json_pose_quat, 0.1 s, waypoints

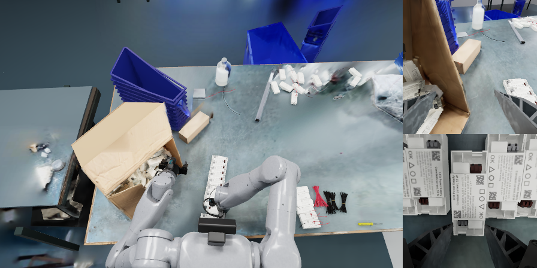R 261 -52 27, -1 -1 -100, 99 -13 -1, 37. L 459 191 210, 82 -13 -56, -16 -99 -1, 78. Camera -85 33 1358, 53 3 -85, 5 -100 -1
{"right": {"position": [0.261, -0.052, 0.027], "rotation": [0.001, -0.753, -0.658, 0.005], "gripper": 0.037}, "left": {"position": [0.459, 0.191, 0.210], "rotation": [0.035, 0.881, -0.075, 0.467], "gripper": 0.078}}

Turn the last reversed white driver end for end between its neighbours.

{"right": {"position": [0.263, -0.050, 0.054], "rotation": [-0.001, -0.737, -0.676, 0.001], "gripper": 0.024}}
